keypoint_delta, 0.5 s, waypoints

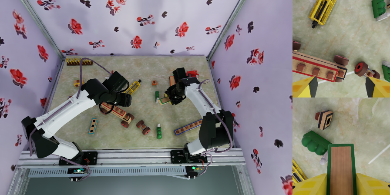R 154 796 434, -24 95 20, 49 30 -82, 31. L -108 703 367, 24 92 32, 96 -18 -20, 57. Camera 912, 2 88 48, 100 -2 0

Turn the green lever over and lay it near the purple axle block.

R462489495452489429420470478 L510479489535480485546482538
